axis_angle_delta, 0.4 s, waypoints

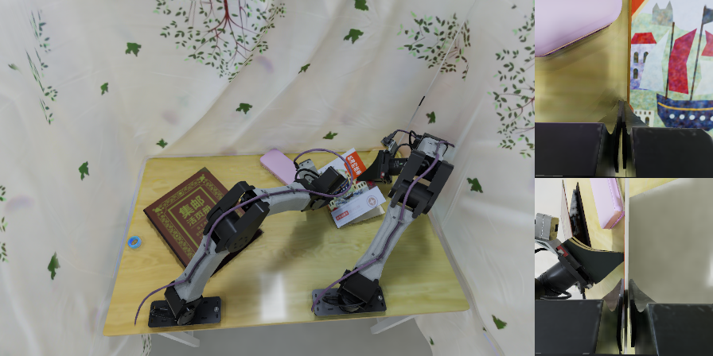R 369 -341 87, 37 81 -44, 12 -52 -85, 4. L 339 -208 18, 63 -19 -75, 19 -90 39, 0. Camera -169 -17 908, 56 -1 -83, -6 -100 -3

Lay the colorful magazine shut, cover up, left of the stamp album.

right position: -0.2 0.1 2.0; rotation: 0.64 0.30 -0.70 3.8; gripper: 0.0
left position: -1.3 3.8 8.7; rotation: -0.93 0.01 -0.36 6.3; gripper: 1.5
